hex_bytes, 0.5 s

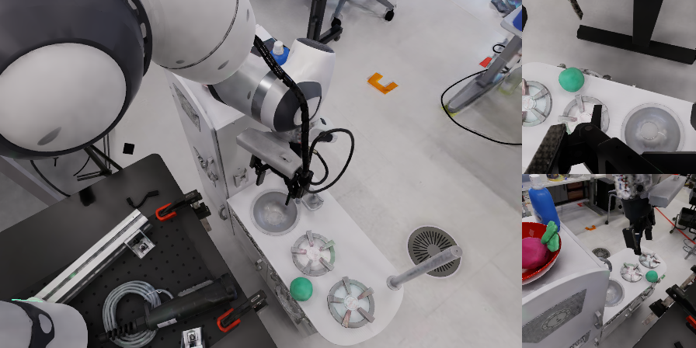R 29 710 336, -19 91 -38, -77 10 63, 81. Camera 1034, 0 88 48, 100 0 0

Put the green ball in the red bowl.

76D5C8ACE7117A499D150
